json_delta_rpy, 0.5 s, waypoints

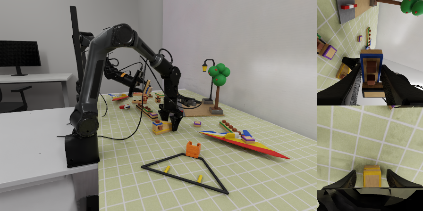R 336 -196 18, 1 0 -100, 21 -98 0, 62. L 292 -4 148, 69 -66 -30, 37 -4 93, 31. Camera 32 -842 319, 35 89 -28, 93 -36 1

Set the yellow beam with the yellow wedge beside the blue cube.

{"right": {"position": {"x": -1.8, "y": -1.3, "z": -3.2}, "rotation": {"roll": -0.3, "pitch": 0.4, "yaw": -0.2}, "grip": 0.61}, "left": {"position": {"x": 0.0, "y": 0.0, "z": 0.4}, "rotation": {"roll": 0.5, "pitch": 0.3, "yaw": -0.1}, "grip": 0.00}}
